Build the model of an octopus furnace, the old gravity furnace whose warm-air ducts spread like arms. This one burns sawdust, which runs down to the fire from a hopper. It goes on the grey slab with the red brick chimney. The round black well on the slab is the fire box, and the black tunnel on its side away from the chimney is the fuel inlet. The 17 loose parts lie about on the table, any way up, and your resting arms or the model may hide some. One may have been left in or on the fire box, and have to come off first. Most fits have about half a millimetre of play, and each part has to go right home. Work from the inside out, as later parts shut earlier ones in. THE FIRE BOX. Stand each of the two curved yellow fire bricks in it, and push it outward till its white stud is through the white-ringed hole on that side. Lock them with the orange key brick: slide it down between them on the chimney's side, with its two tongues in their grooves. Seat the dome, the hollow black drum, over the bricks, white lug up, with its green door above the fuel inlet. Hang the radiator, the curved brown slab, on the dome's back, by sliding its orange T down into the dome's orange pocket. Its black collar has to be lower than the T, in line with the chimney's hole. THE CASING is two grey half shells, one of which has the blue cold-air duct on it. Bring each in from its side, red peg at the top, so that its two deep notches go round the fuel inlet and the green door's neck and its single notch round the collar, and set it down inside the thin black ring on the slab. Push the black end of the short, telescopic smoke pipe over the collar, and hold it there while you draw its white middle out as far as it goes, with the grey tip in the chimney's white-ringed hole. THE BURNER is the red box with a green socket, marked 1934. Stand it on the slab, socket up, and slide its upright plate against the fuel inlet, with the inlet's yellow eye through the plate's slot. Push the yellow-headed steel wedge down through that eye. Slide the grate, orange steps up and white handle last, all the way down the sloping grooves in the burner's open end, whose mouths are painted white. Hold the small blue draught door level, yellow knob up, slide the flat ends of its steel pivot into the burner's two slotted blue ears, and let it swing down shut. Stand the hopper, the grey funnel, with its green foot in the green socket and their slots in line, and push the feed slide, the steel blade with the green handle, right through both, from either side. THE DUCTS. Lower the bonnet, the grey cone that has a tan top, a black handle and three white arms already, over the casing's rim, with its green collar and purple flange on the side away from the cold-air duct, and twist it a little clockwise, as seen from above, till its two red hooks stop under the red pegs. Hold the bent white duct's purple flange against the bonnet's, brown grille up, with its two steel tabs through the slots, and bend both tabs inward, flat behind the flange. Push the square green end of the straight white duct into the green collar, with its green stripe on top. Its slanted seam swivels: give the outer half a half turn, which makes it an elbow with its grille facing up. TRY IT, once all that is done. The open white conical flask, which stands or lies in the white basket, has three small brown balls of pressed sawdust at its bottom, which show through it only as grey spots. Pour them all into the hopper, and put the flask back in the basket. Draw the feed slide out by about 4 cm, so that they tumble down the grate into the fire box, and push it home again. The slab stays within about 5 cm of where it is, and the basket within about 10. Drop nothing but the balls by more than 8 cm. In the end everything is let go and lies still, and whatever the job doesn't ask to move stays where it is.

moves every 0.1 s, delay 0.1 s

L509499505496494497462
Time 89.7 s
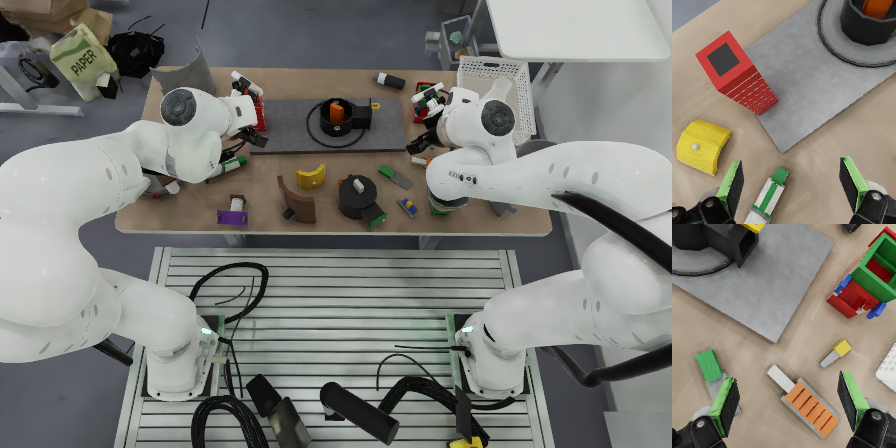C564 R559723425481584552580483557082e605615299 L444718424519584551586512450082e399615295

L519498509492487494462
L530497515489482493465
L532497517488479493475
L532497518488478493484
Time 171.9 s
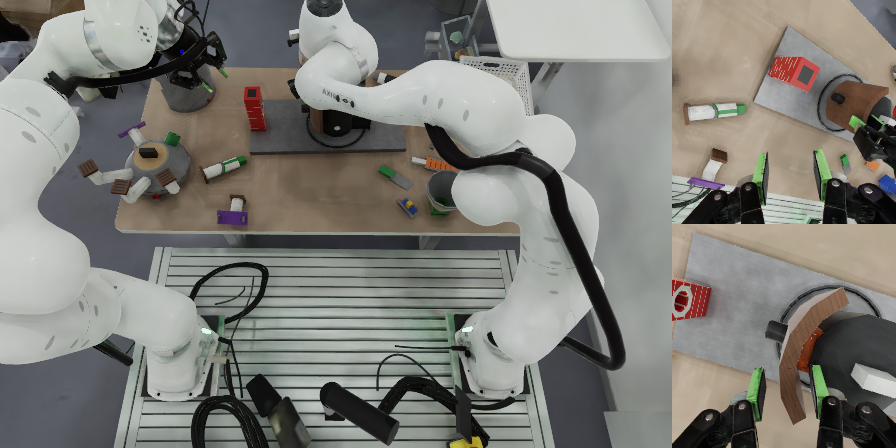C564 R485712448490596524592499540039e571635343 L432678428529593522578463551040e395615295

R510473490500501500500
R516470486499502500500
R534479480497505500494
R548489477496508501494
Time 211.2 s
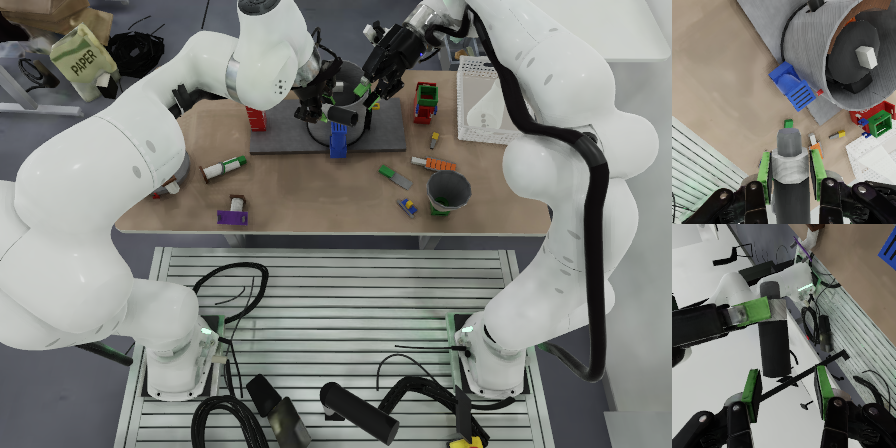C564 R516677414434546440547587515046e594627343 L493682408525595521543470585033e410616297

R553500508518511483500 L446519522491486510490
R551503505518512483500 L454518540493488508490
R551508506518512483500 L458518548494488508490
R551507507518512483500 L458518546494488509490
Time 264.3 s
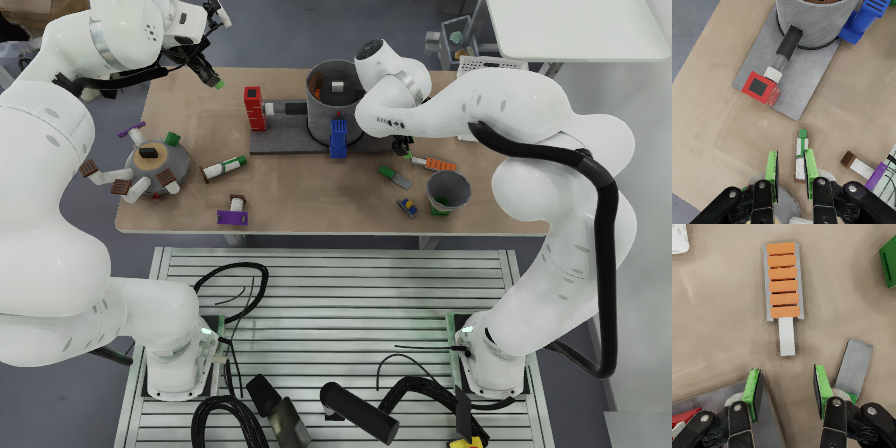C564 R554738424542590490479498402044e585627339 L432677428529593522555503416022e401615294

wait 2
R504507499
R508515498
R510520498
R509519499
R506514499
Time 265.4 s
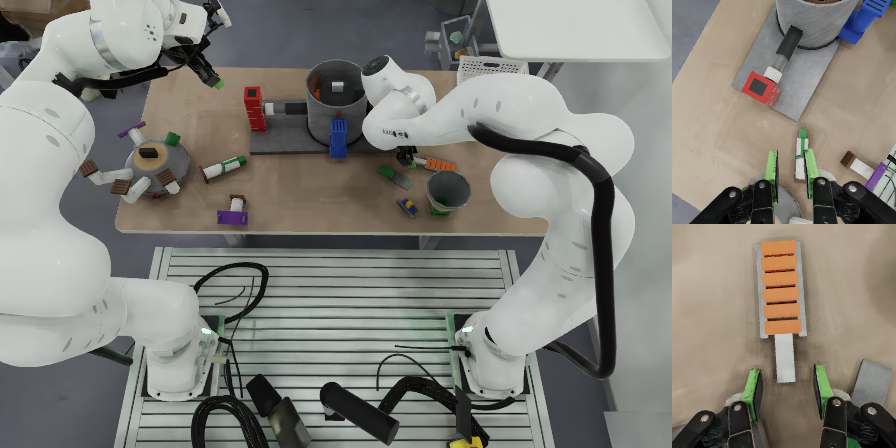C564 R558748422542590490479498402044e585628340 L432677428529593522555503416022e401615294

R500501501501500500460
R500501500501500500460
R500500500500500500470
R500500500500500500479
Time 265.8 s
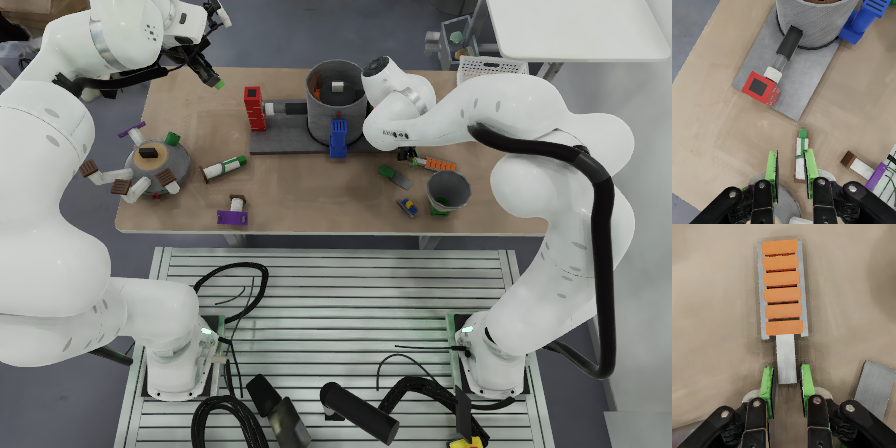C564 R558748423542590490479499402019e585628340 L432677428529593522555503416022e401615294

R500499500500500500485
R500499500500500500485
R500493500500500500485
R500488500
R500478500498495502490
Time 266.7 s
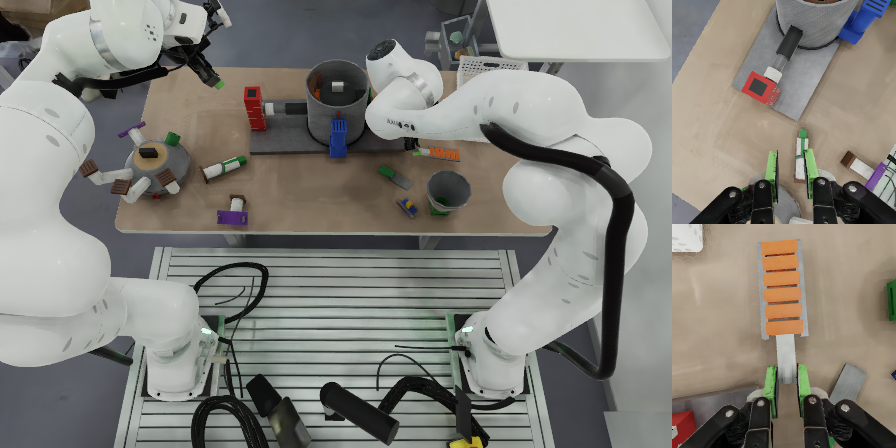C564 R558735423539591492499491400016e588624334 L432677428529593522555503416022e401615294

R500468499491476508490
R499468499492475508490
R499469499492476508490
R501469500492476508490
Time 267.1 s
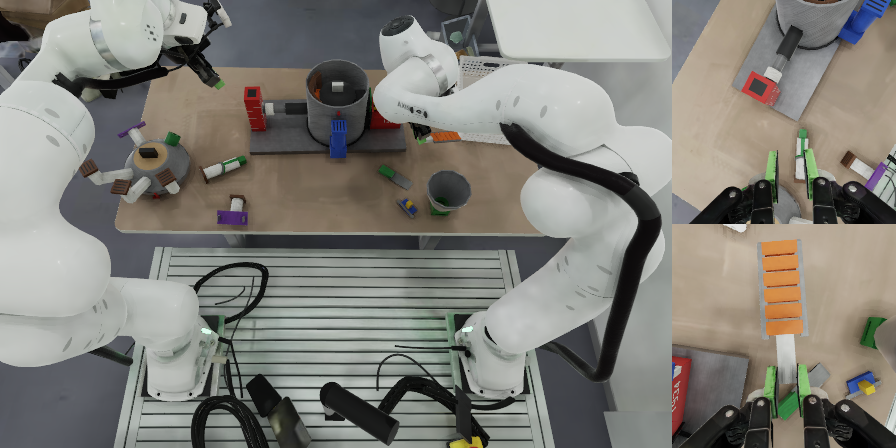C564 R558722423532594493535481408016e592621328 L432677428529593522555503416022e401615294

R500469500492475508490
R502472502493475507490
R503474504494475507490
R506478507494475507490
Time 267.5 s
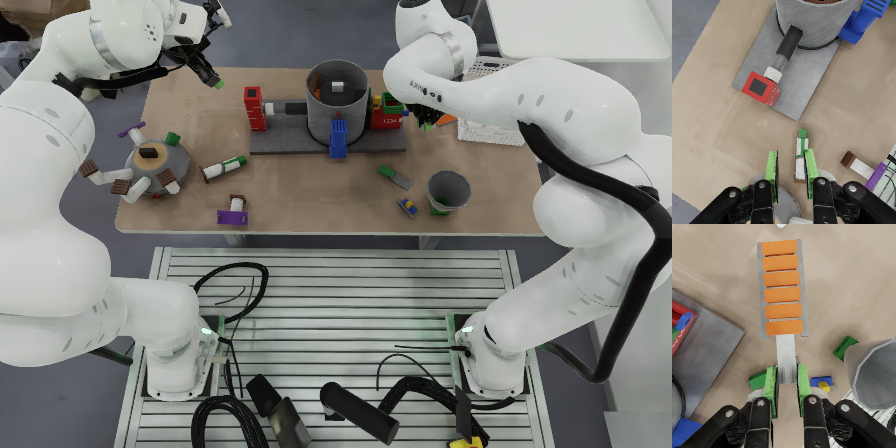C564 R559709424525597493568478430016e595619324 L432677428529593522555503416022e401615294

R507480509495475508490
R510484511495475508490
R511487513496474507490
R514490517496474507490
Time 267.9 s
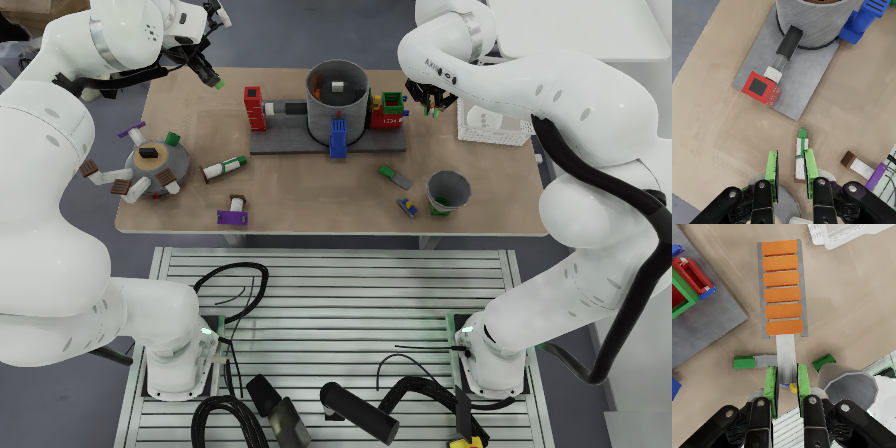C564 R562702428517598494591482463016e597618323 L432677428529593522555503416022e401615294

R515492519497474507490
R518497522497475507490
R518499523498475507490
R518500524498475507490
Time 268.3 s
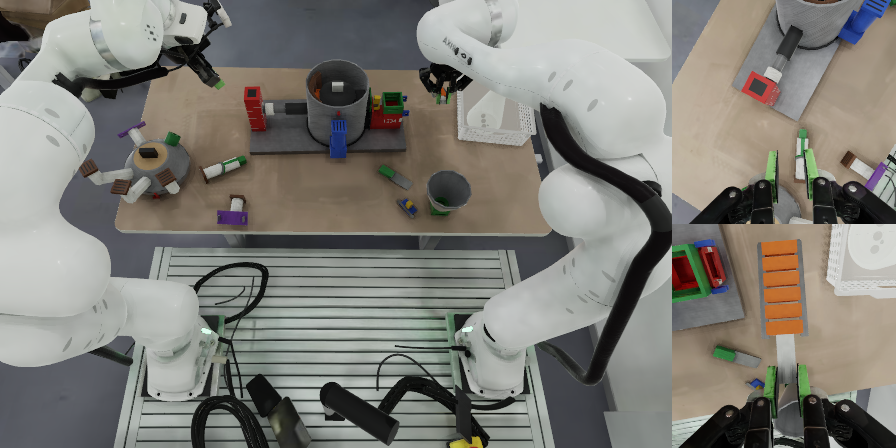C564 R569699436510599495599490501016e598619326 L432677428529593522555503416022e401615294

R519500525499475507490
R519500524500474507490
R518501524500474507490
R517504522500475506490
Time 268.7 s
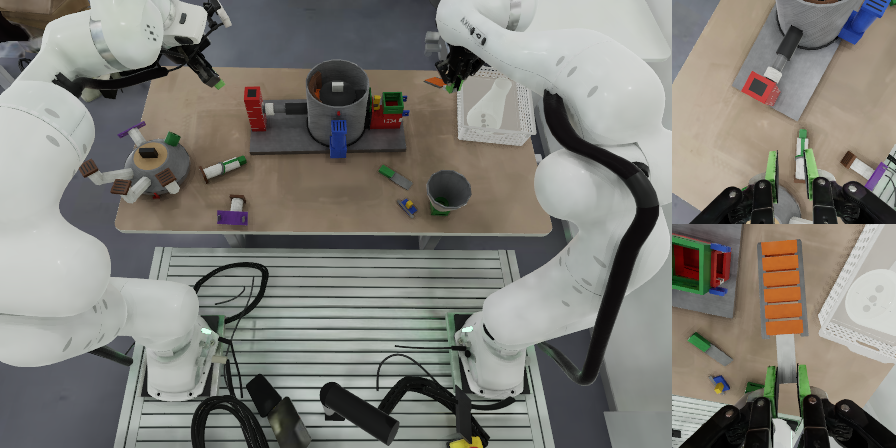C564 R577699446502600496592499538016e599621332 L432677428529593522555503416022e401615294

R516506522501474506490
R514510518502474507490
R512511516502474507490
R510516513502474506490
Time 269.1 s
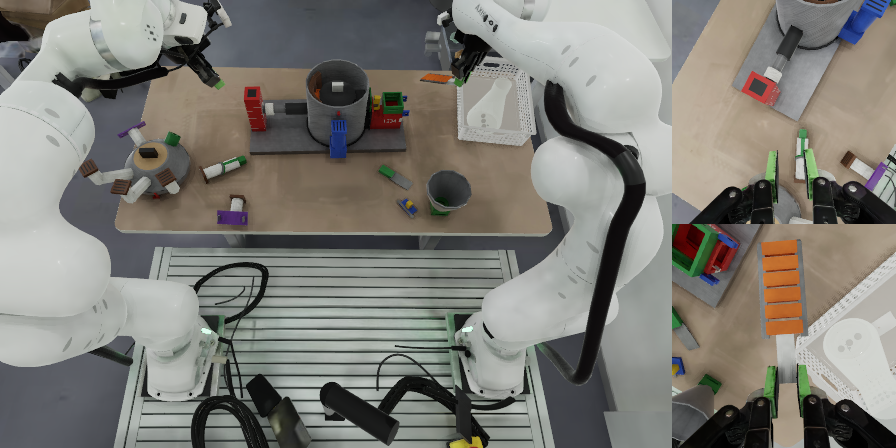C564 R584702454495600497570506571016e601623337 L432677428529593522555503416022e401615294

R507519512503474506490
R503525508504474506490
R503528505504474507490
R499531502505475506490
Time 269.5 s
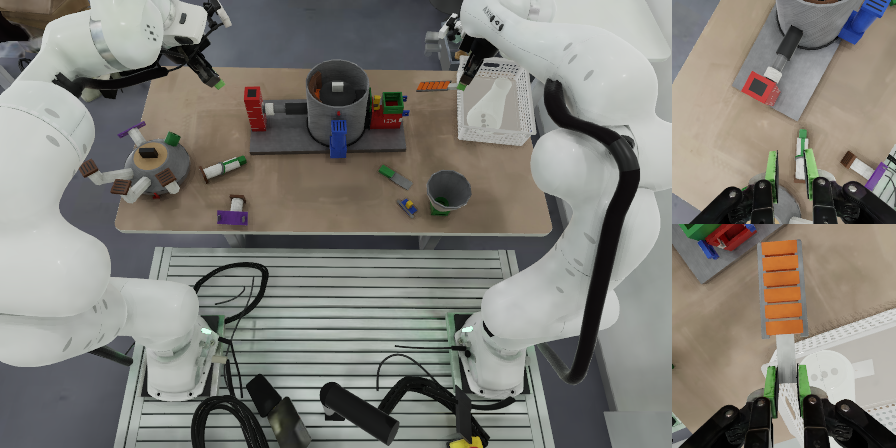C564 R587711458488599497537507593016e602625341 L432677428529593522555503416022e401615294

R498531502505475506490
R493530500505478505490
R489528501505480505490
R487518501503489503490
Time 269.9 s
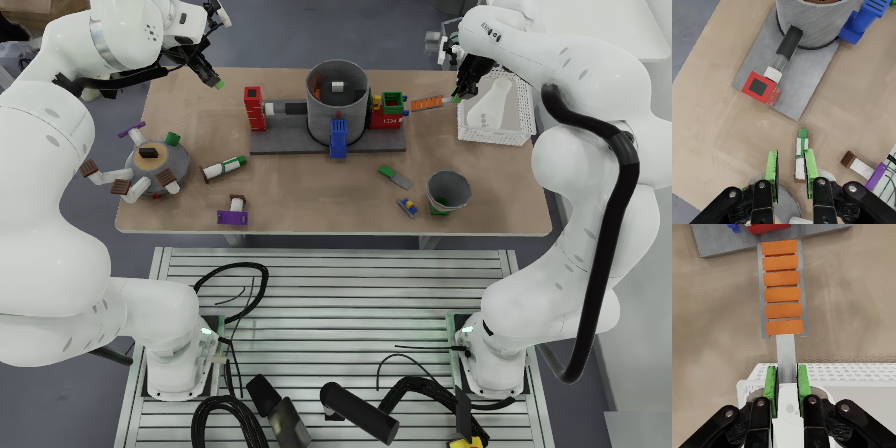C564 R585723458481598498502502600016e603626343 L432677428529593522555503416022e401615294

R486509500501497502490
R491501501
R496501501
hold
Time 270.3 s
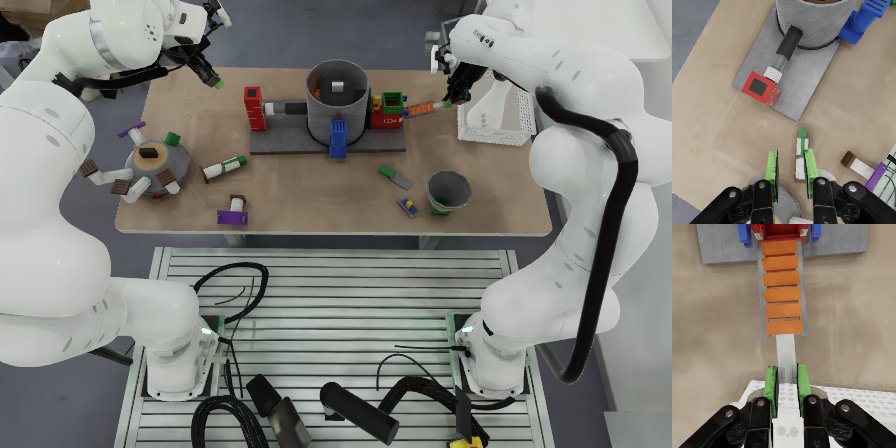C564 R581727457479598499496501600016e603627344 L432677428529593522555503416022e401615294

hold
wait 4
R498500501
R496501501
R497501501
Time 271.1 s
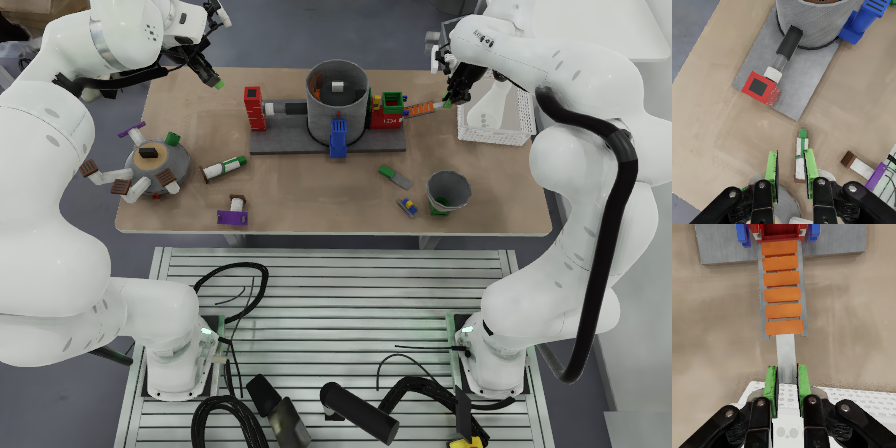C564 R580727458479598499496500600016e603627344 L432677428529593522555503416022e401615294

R498501500
R497500500
R494501500
R492502500
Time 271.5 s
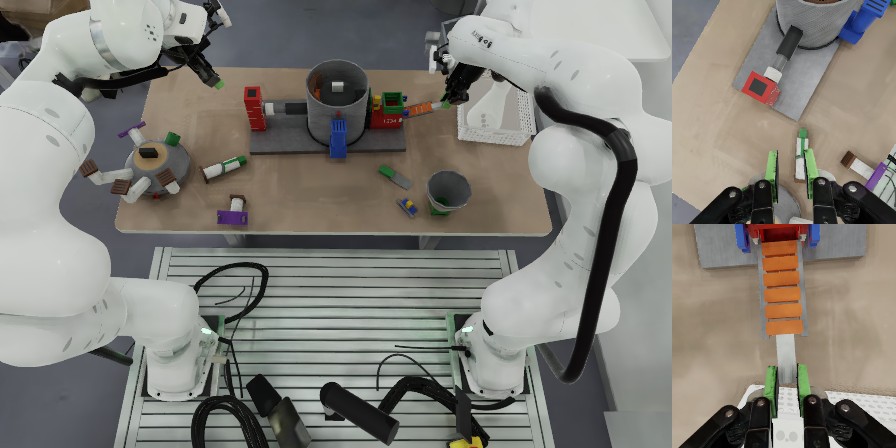C564 R579728458479598499496500600016e603627344 L432677428529593522555503416022e401615294

R493503500
R494503500
R494502499
R493503499
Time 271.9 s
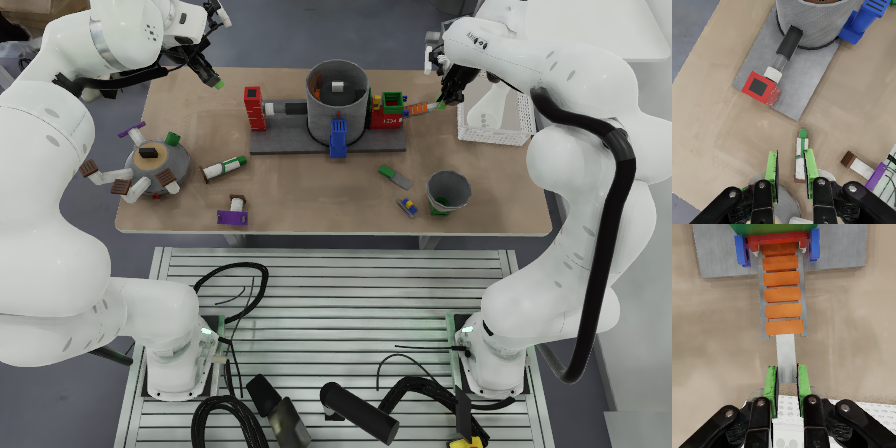C564 R576728458479598499496500600016e602627345 L432677428529593522555503416022e401615294

R493503500
R493503500
R493502500
R493502500
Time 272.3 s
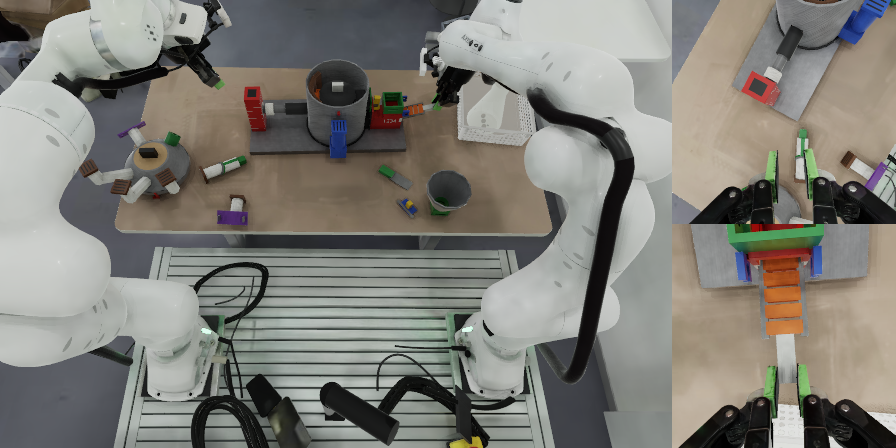C564 R573730458479598499496500600016e601627345 L432677428529593522555503416022e401615294

R495502500
R495502500
R495502500
R493503500
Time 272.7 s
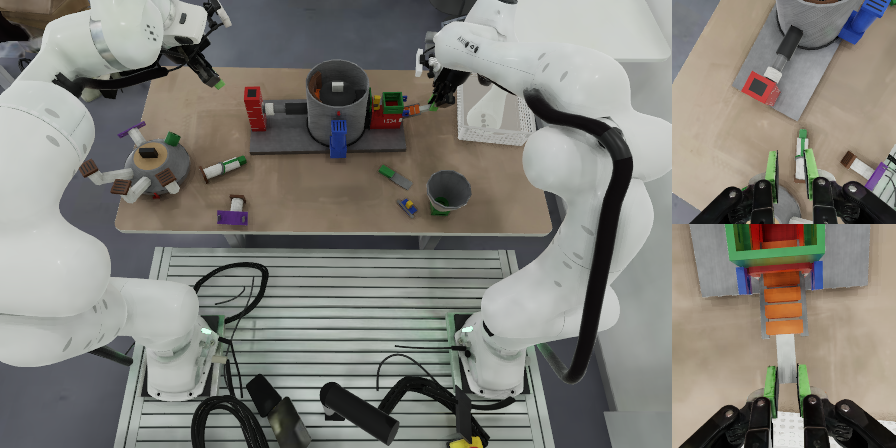C564 R571730457478598499496500600016e601628345 L432677428529593522555503416022e401615294

R493503500
R494502500
R495502500
R494502500
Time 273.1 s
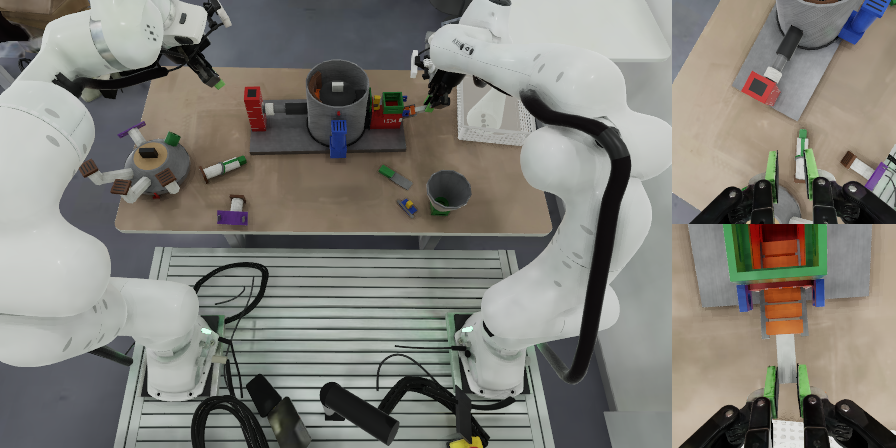C564 R568731457478598499496500600016e600628346 L432677428529593522555503416022e401615294

R493503500
R493503500
R494502500
R494502500
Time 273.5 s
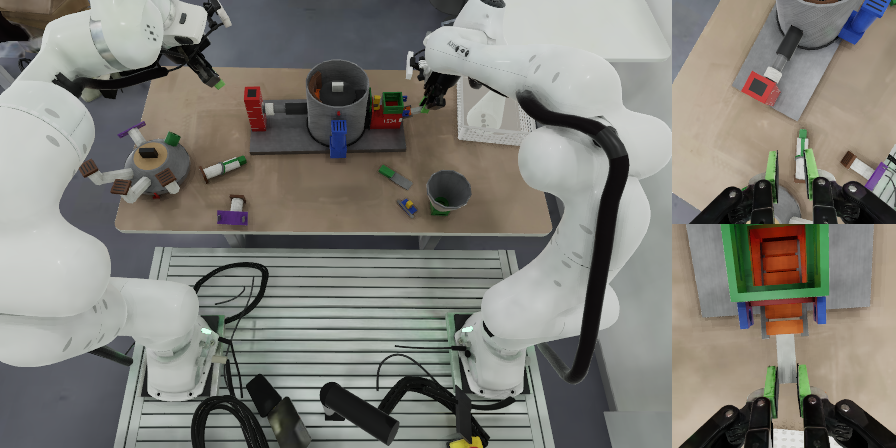C564 R565732457478598499496500600016e599628346 L432677428529593522555503416022e401615294

R495502500
R495502500
R495502500
R494502500
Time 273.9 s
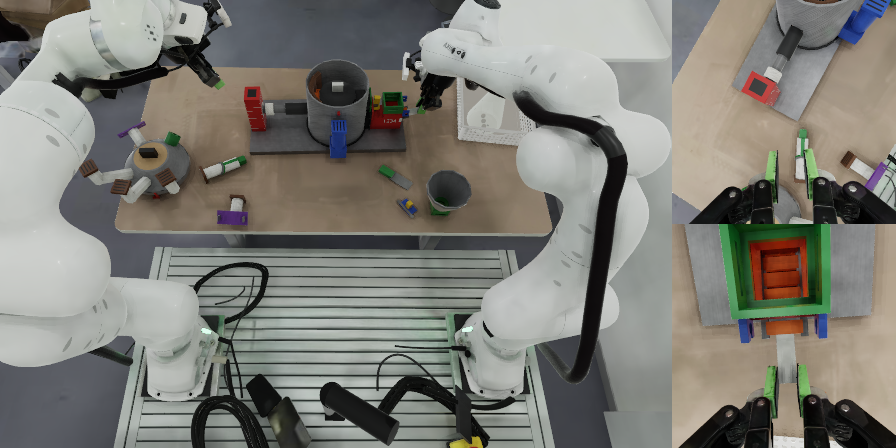C564 R562733457478598499496500600016e599629347 L432677428529593522555503416022e401615294

R493503500
R493503500
R493503500
R494502500
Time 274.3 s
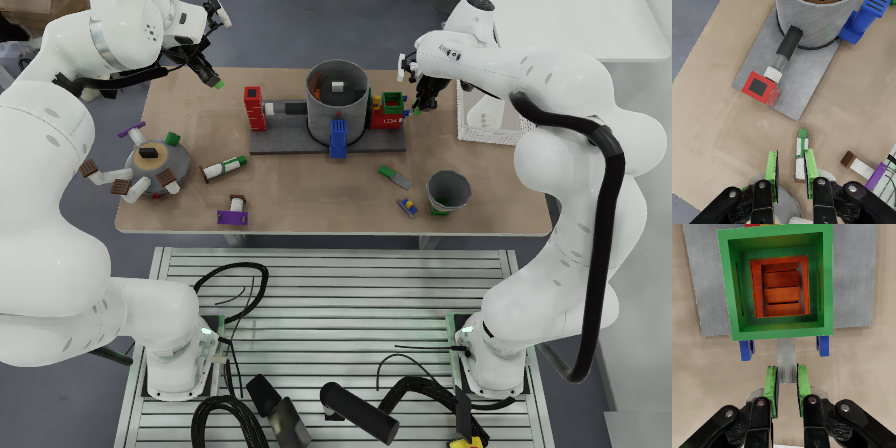C564 R559734457478598499496500600016e598629347 L432677428529593522555503416022e401615294

R494502500
R494502500
R493503500
R494503500
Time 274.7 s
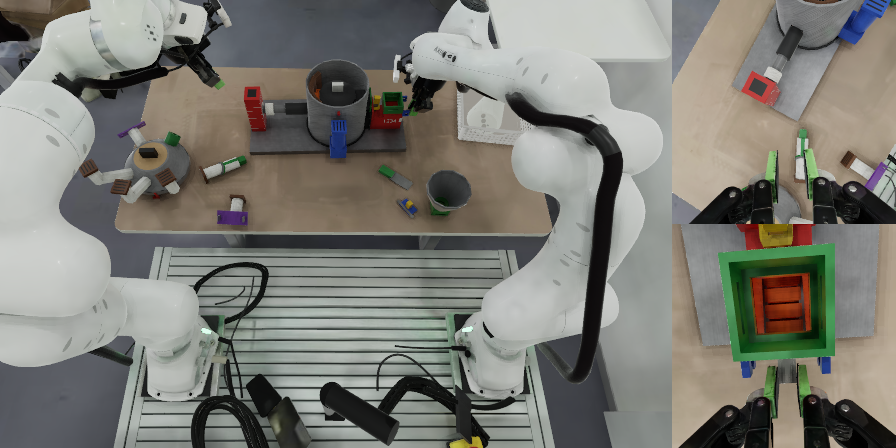C564 R557735457479598499496500600016e597630348 L432677428529593522555503416022e401615294

R493502500
R493502500
R493502500
R500500500
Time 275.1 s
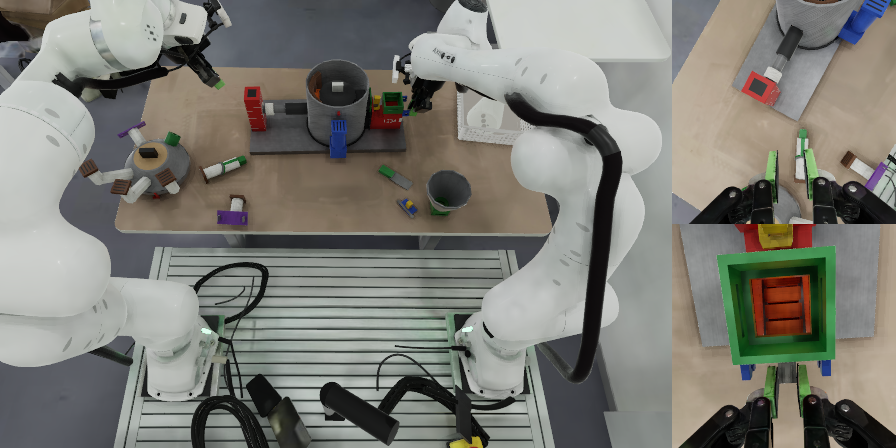C564 R557735457479598499496500600016e597630348 L432677428529593522555503416022e401615294

hold
hold
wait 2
R500500500500500500524
R499500500500500500524
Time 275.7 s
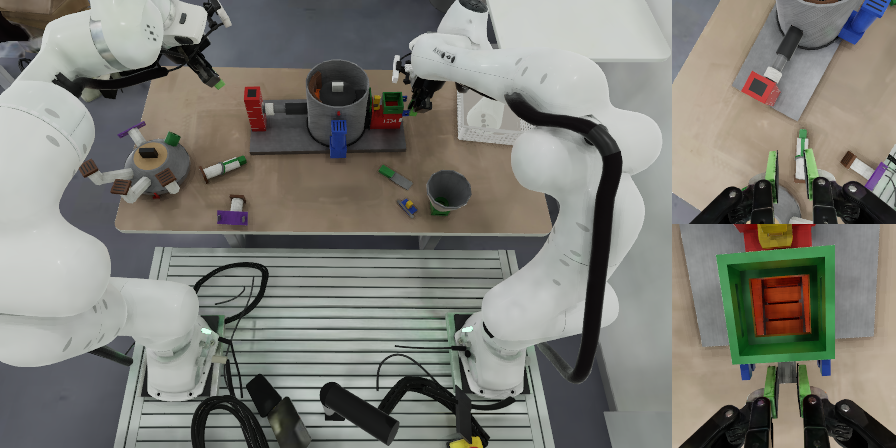C564 R557735457479598499496500600016e597630348 L432677428529593522555503416022e401615294

R500500500500500500524
R500500500500500500514
R508493500500500500505
R515487500
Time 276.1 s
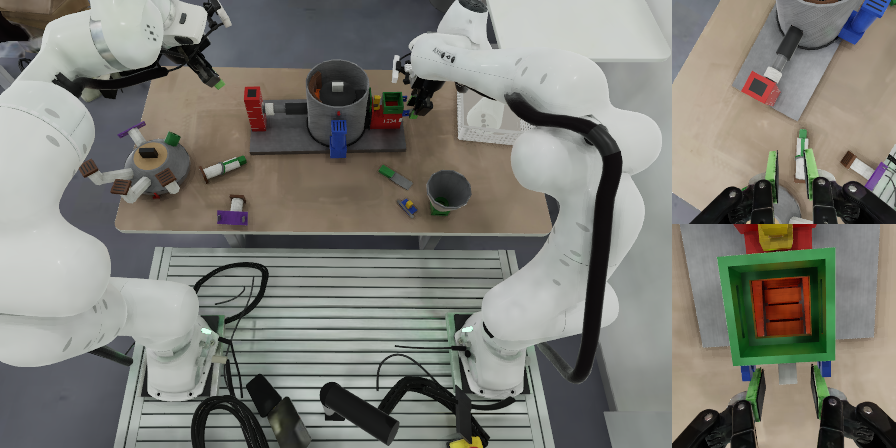C564 R557735457479598499496500600040e597629347 L432677428529593522555503416022e401615294

R523480486498506500495
R523478472496512500494
R522480454494519499500
R520482447492524499500
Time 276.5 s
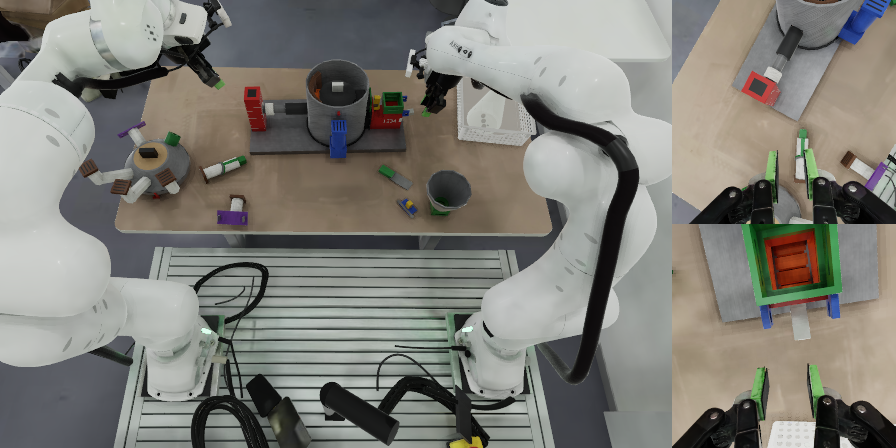C564 R566727450479598498509504600034e600625339 L432677428529593522555503416022e401615294

R519485443492525499500
R519485444492524499500
R519485444492524498500
R519484444492525498500
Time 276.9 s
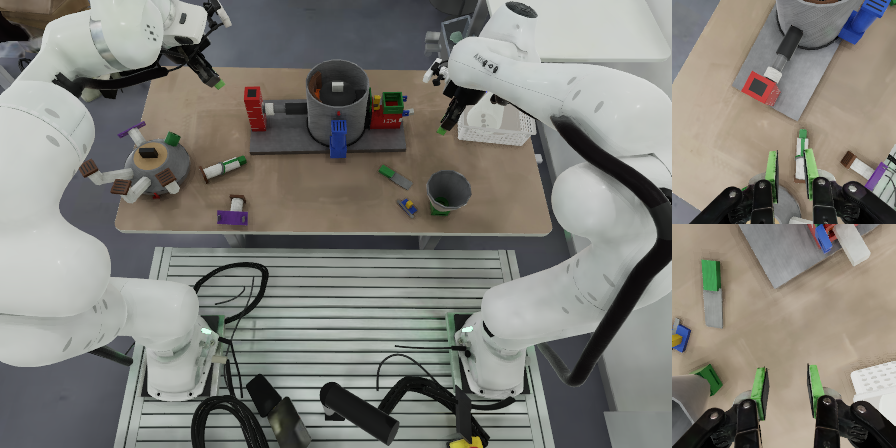C564 R574720428479598494544515589034e603617319 L432677428529593522555503416022e401615294

R519484445492525498500
R520484444492525498500
R519486444492524497500
R518488444492524497500
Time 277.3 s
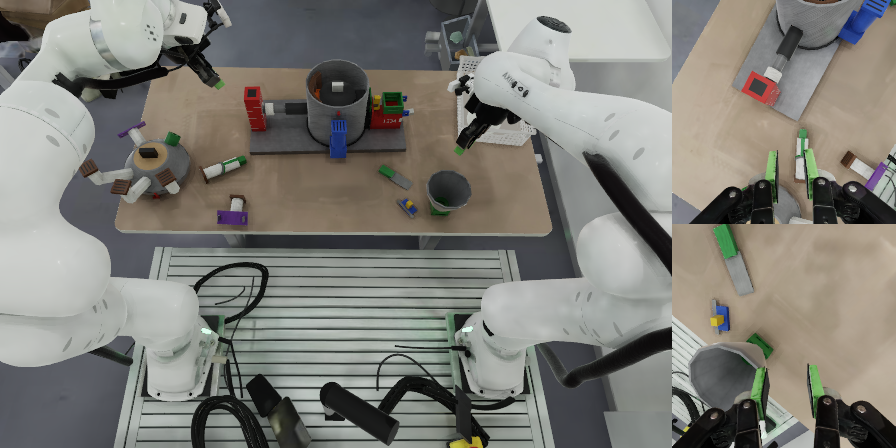C564 R583714406479597490573523564034e605615299 L432677428529593522555503416022e401615294

R510503460495516497500
R503517477498508498500
R499518493499503499500
R500506499
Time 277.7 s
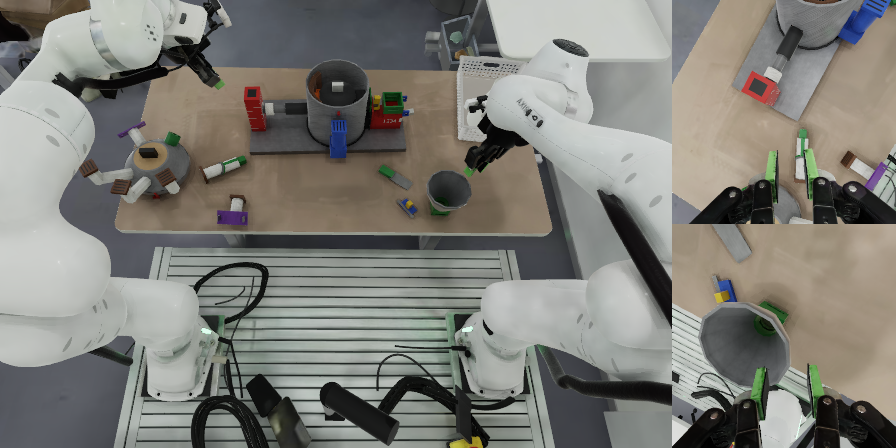C564 R587716392480597488585524546034e605617285 L432677428529593522555503416022e401615294

R500496501
hold
hold
hold
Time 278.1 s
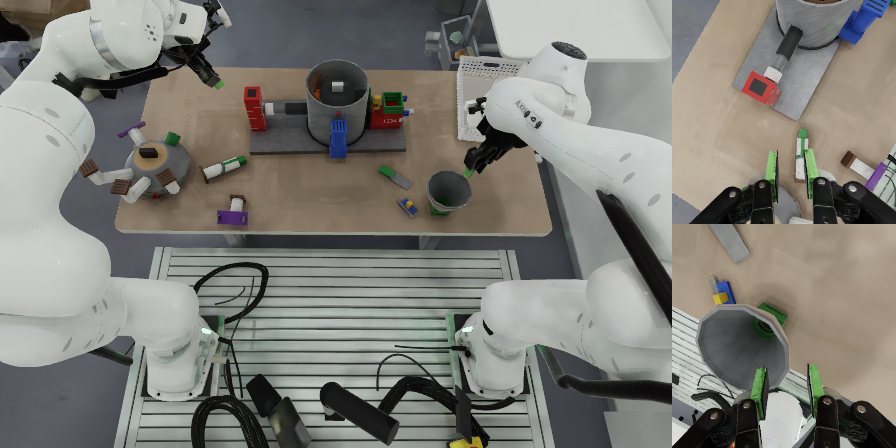C564 R587716392479597488585524546034e605617285 L432677428529593522555503416022e401615294

R499509498
R497517497500501500500
R496522498
R495520499
R496515499
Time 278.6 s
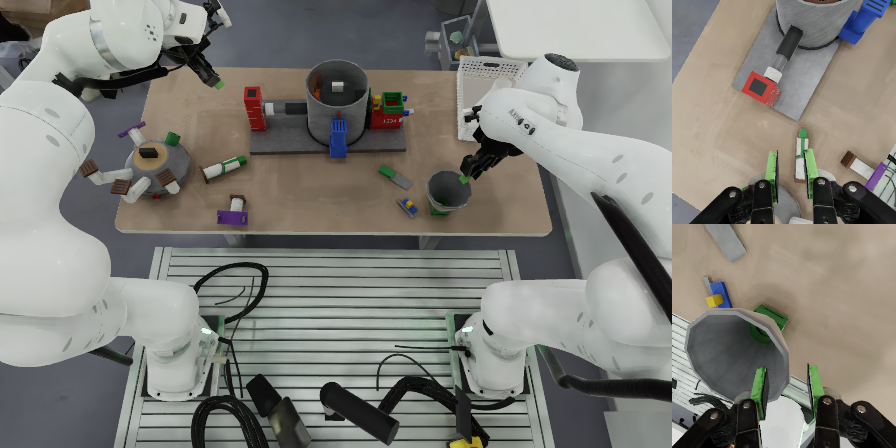C564 R586722390479597488586524545034e605616286 L432677428529593522555503416022e401615294

R497513499
R498508500
R499505501
R499502501500500500467
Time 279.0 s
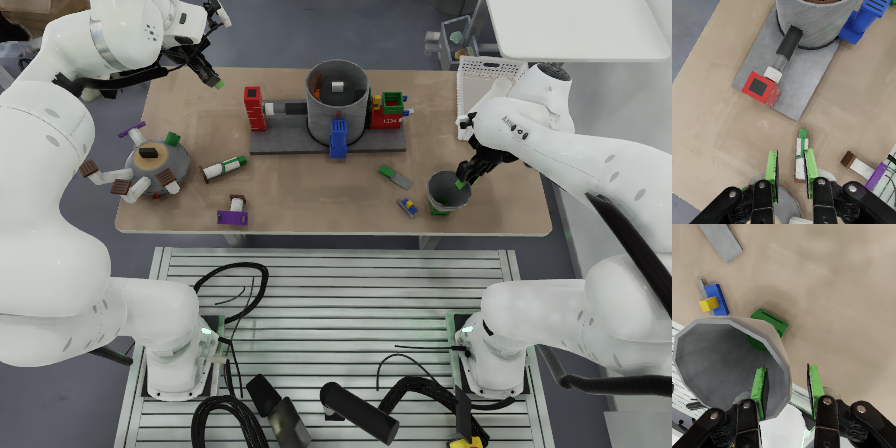C564 R585727390479597488586524545034e605616287 L432677428529593522555503416022e401615294

R500501501500500500467
R500501501500500500471
R500500501500500500481
R500500501500500500490
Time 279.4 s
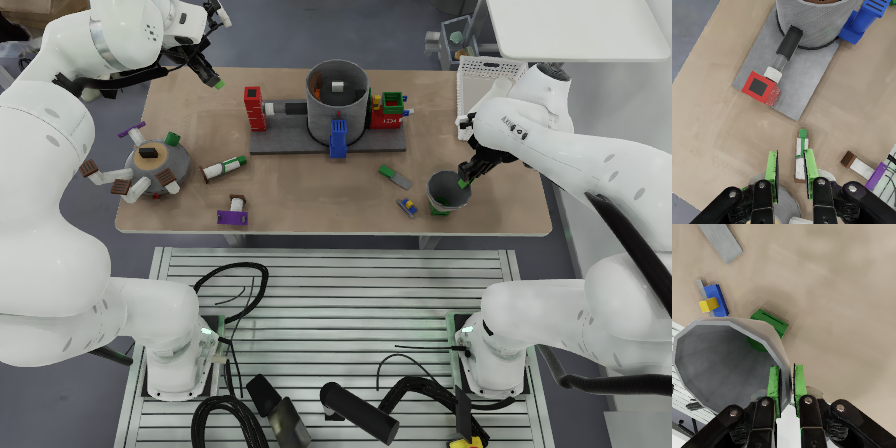C564 R584727390479597488586524545008e605616287 L432677428529593522555503416022e401615294

R500500501500500500494
R500500501500500500494
R500500501500500500494
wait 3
R500494500
R500488500
R497479507
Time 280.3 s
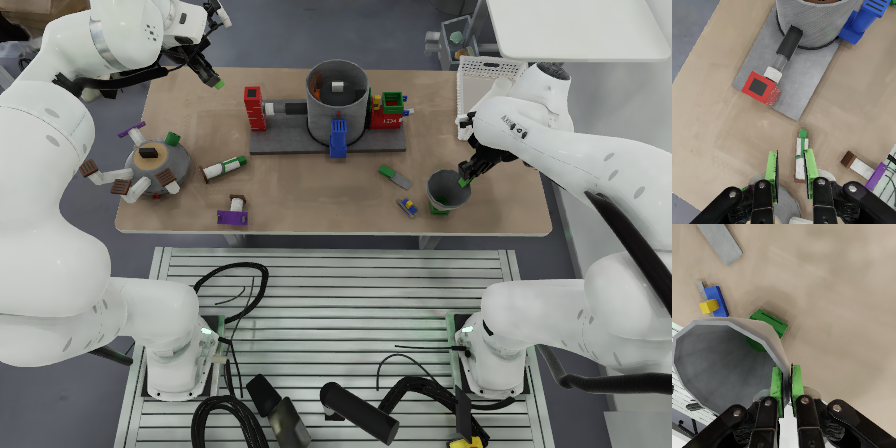C564 R584726391479597488586524545006e605616288 L432677428529593522555503416022e401615294

R495475513
R489475527500499499494
R485477535
R481474546499499499494
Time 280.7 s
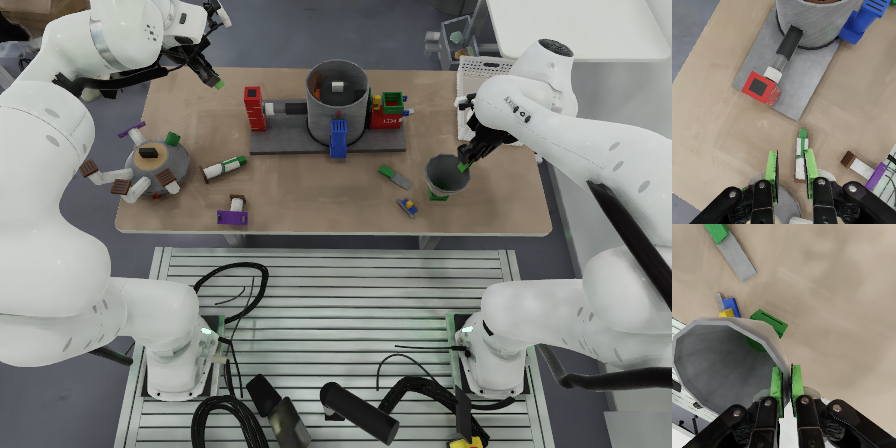C564 R581716398479597489585524546006e605616292 L432677428529593522555503416022e401615294

R481470550498498500494
R479466553
R479466553499499499494
R479466552499499499494
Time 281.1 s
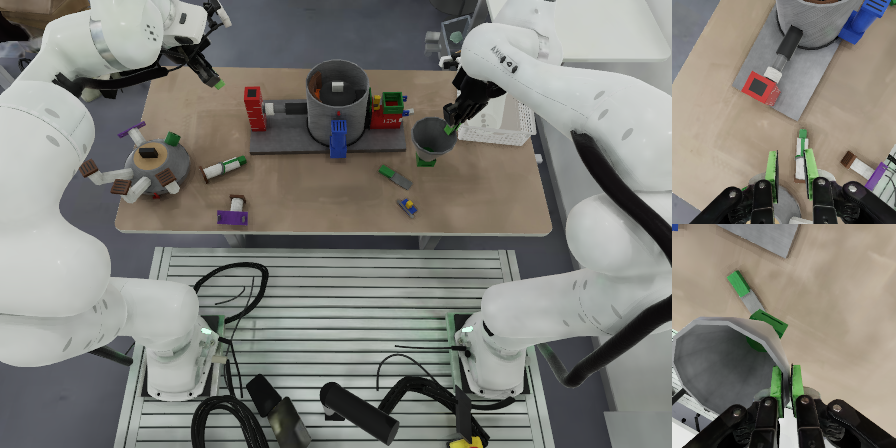C564 R571705419479597488584524548006e603616311 L432677428529593522555503416022e401615294

R479467552499498499494
R480471553
R480473553
R480482551499499499494
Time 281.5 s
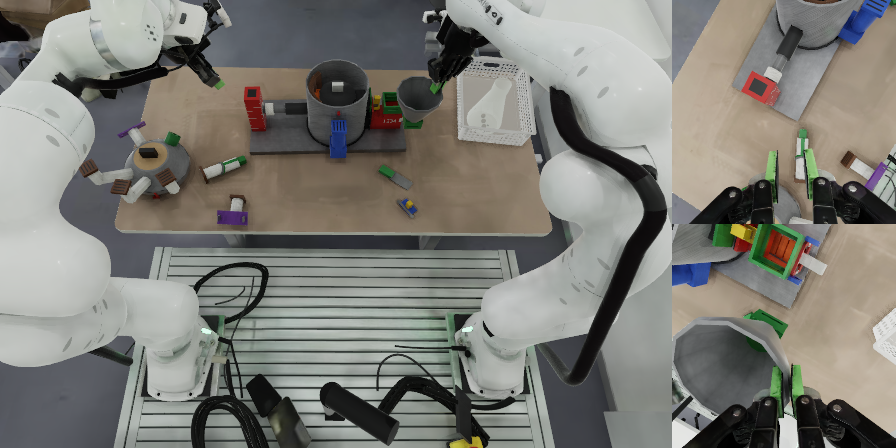C564 R562693441479597488583524550006e600622333 L432677428529593522555503416022e401615294

R481488550
R484504542499499499494
R487512534
R494515517
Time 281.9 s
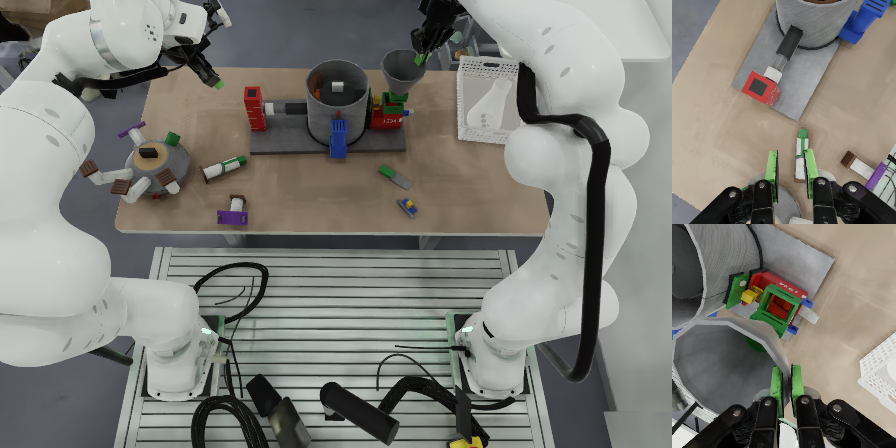C564 R553692460480597487582524551006e596634353 L432677428529593522555503416022e401615294

R498513505
R502505497
R502500498
R502498499
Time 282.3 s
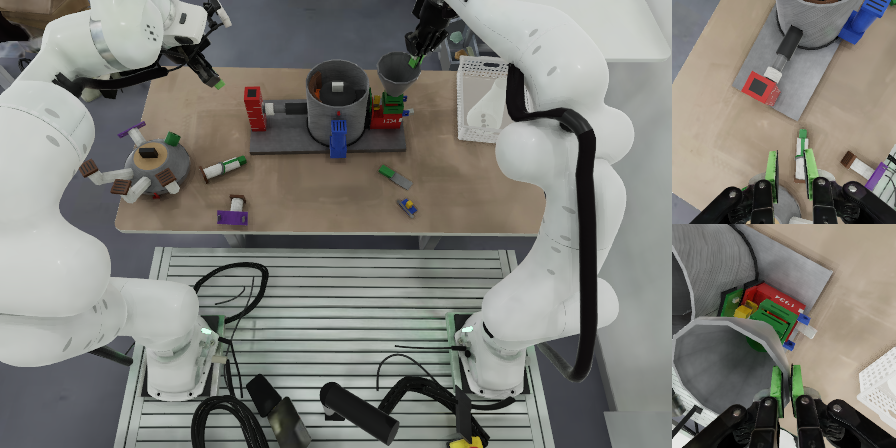C564 R552697463480597487583524551006e595638357 L432677428529593522555503416022e401615294

R501498499
hold
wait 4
R500502500500499501494
R500504501
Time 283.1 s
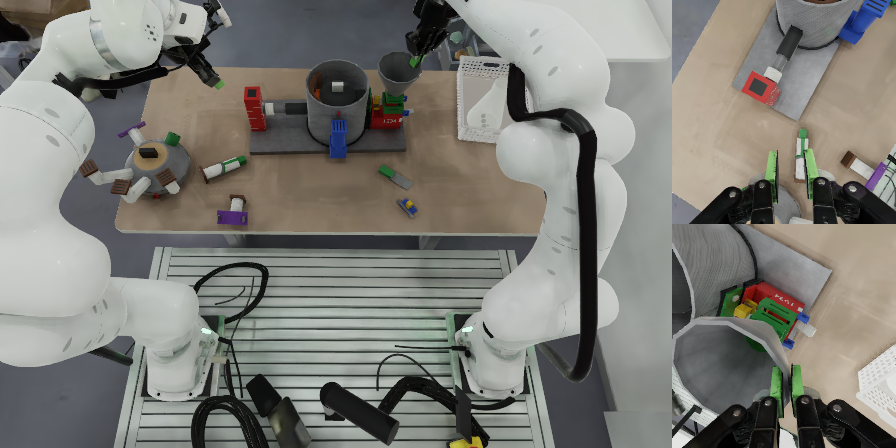C564 R552696463480597487583524551006e595637357 L432677428529593522555503416022e401615294

R500506501
R499507501
R499508501
R500508501
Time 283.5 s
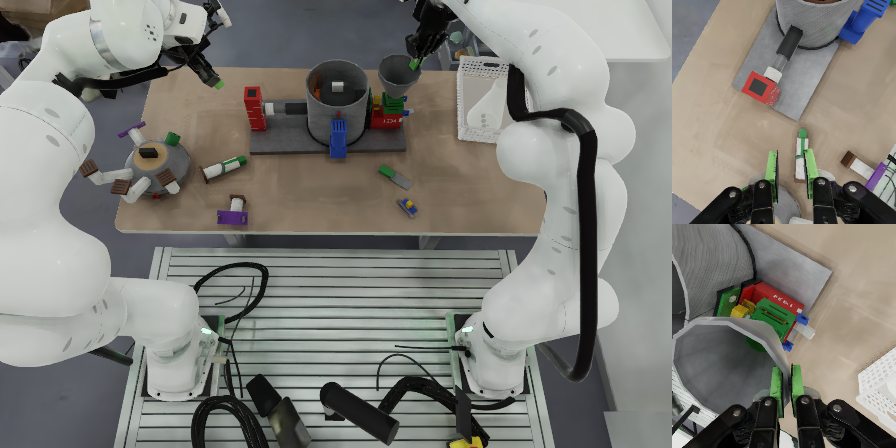C564 R552699463480597486582524552006e595637357 L432677428529593522555503416022e401615294

R500507500
R500507500
R500507500
R500507500
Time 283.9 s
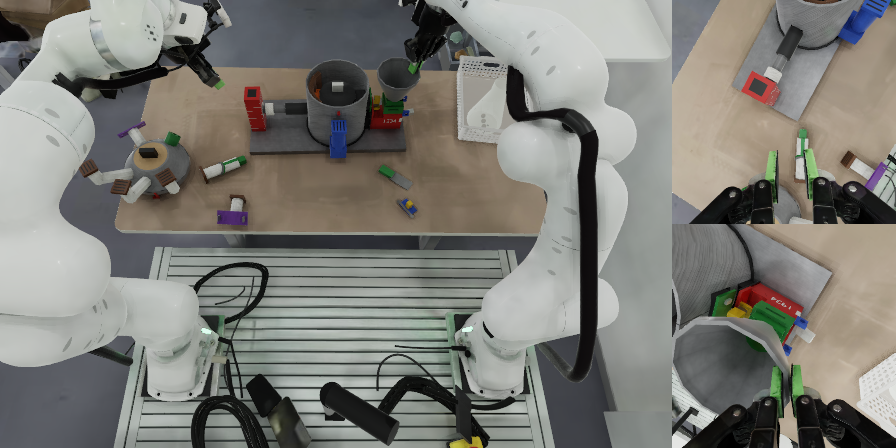C564 R552702463480597486582524552006e595637357 L432677428529593522555503416022e401615294

R500507501
R500507501
R500506501
R499506500
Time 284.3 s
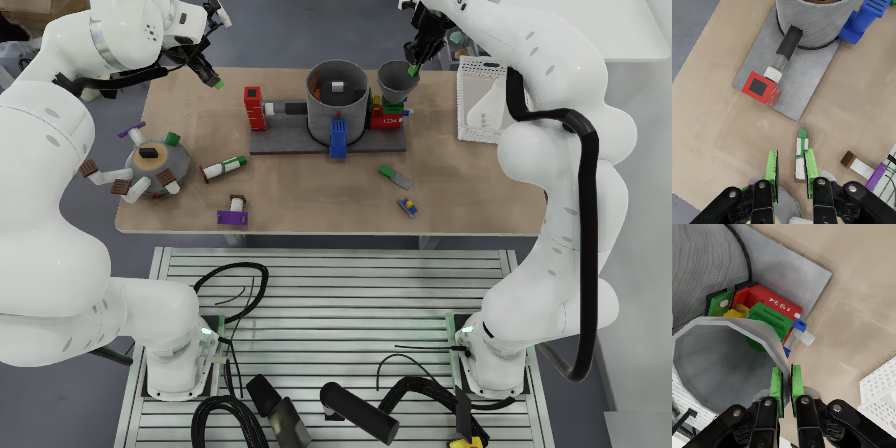C564 R552704463480597486582524552006e595637356 L432677428529593522555503416022e401615294

R500500500
hold
hold
hold
R500500500500500500524
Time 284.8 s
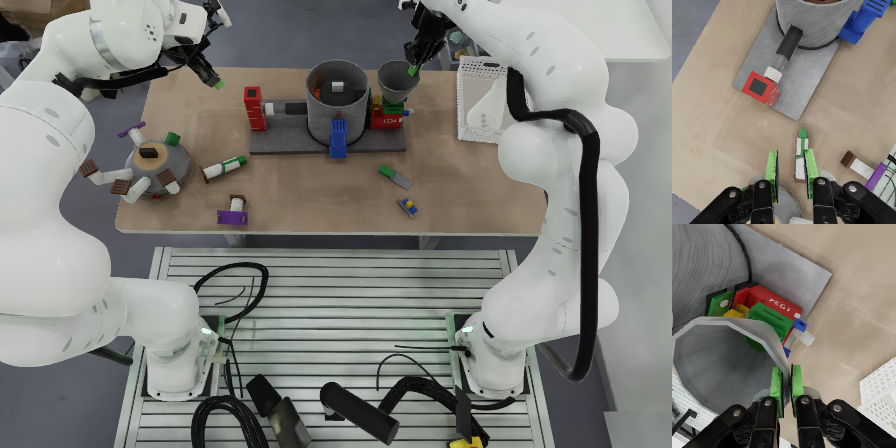C564 R552704463480597487582524552006e596637356 L432677428529593522555503416022e401615294

R500501500500500500524
R500500500500500500522
R500500500500500500512
R502490502
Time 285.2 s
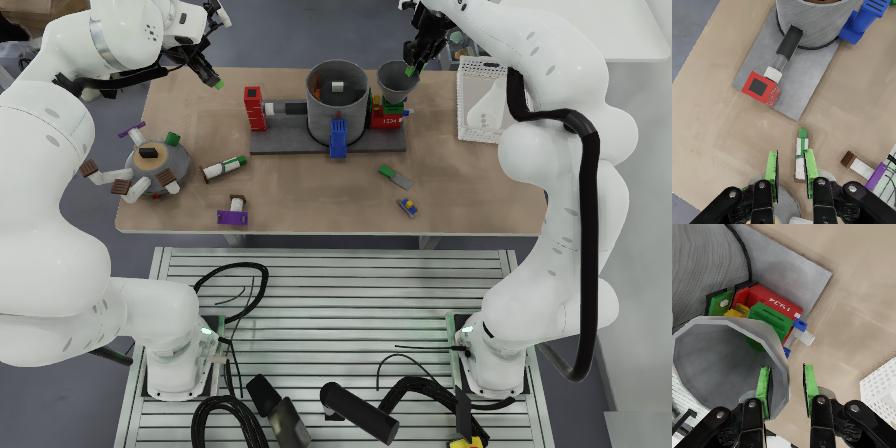C564 R552704462480597487582524552028e596637356 L432677428529593522555503416022e401615294

R504479503
R507470493498506500513
R507469481496511500513
R505484462494518500509
